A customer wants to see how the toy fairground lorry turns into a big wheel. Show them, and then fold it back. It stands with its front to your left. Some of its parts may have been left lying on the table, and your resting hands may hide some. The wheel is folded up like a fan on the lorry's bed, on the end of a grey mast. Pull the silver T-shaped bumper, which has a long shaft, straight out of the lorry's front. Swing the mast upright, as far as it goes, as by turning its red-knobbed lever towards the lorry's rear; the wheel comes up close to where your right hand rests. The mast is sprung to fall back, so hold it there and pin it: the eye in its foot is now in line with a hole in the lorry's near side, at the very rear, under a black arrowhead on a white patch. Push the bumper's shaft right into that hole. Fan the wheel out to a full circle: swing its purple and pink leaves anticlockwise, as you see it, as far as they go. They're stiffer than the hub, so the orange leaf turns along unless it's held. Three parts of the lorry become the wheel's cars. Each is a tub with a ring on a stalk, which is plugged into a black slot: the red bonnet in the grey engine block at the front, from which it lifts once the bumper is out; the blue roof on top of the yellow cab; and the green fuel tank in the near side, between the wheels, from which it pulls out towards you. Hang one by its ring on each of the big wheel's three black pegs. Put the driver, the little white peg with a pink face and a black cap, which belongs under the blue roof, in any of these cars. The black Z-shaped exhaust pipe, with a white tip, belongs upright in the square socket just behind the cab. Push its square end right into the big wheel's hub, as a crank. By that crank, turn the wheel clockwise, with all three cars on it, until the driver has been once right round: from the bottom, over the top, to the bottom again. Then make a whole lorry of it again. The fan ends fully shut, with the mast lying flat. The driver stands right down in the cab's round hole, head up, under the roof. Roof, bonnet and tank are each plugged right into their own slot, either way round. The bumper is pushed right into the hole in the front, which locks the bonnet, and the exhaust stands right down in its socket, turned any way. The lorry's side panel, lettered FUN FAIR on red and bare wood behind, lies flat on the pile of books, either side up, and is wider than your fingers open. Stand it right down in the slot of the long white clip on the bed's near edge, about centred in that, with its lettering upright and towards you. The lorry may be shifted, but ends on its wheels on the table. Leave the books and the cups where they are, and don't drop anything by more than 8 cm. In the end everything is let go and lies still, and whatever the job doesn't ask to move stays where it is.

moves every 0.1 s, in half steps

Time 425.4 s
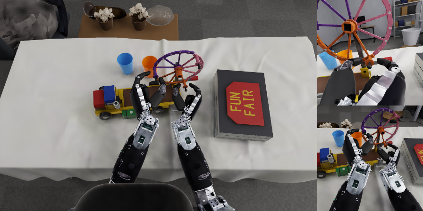C565 R526664347487500599598515513031e543675246 L498643344541485590410475536032e464674250

R500498514 L506494515
R499498510e503496510 L505498509e498494512
R499498506 L505496507
R501500504500500500492 L501498504500502500492
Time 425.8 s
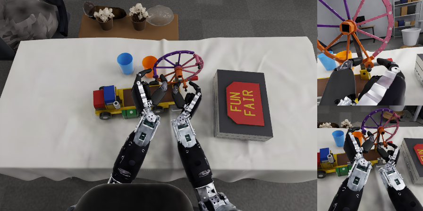C565 R526664349487500599598514513029e543675247 L499643346541485590410475537029e464673252

R500500502500500500492 L500498502500502500492
R502500500500500500485 L498500500500500500486
R502500500500500500487 L500500500500500500487
R502500500500500500491 L500500500500500500491
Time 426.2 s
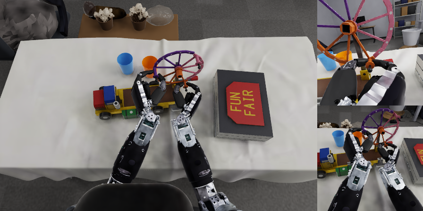C565 R526663349487499599598514513008e543675248 L499643346541485590411475537015e463673252

R502500500500500500495 L500498500502500500492
L500500500502500500495
L500500500500500500495
hold
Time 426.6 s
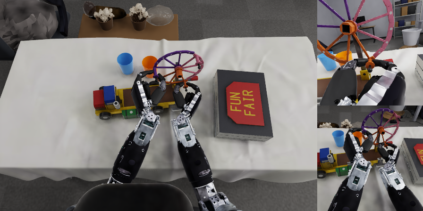C565 R526663349487499599598515513008e544674248 L499643346541485590411475537015e463673252

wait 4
R510496501502500484496
R521492503504500467496
R525488503505500459496
R523486503505500459496e512502498
